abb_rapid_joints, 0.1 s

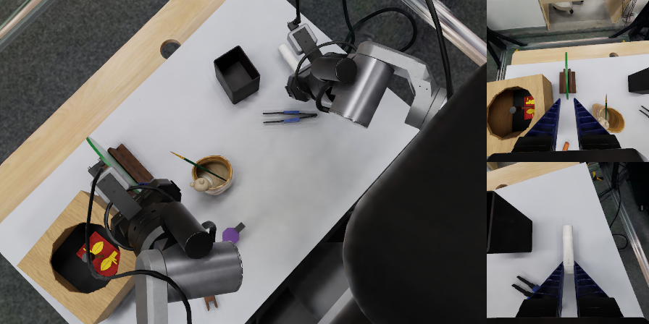R joints 3 -18 15 -95 2 54 -55, 320 -275 25, 48 -12 -87, -25 -97 0, 20. L joints -7 24 -37 -118 -9 72 46, 372 124 162, 65 -4 -76, -7 -100 -1, 29. Camera 176 60 995, 11 -12 -99, -74 -68 0
T_ROB_R: MoveAbsJ [3.1,-17.6,15.3,-94.8,1.6,54.2,-54.7], vmax, fine, tool0;
T_ROB_R: g_MoveTo 19.6;
T_ROB_L: MoveAbsJ [-7.5,23.8,-36.7,-117.8,-8.9,72.5,46.4], vmax, fine, tool0;
T_ROB_L: g_MoveTo 29.0;

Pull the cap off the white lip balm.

T_ROB_R: MoveAbsJ [3.9,-18.6,14.9,-99.4,0.6,57.8,-55.1], vmax, fine, tool0;
T_ROB_R: g_MoveTo 0.0;
T_ROB_L: g_MoveTo 29.7;
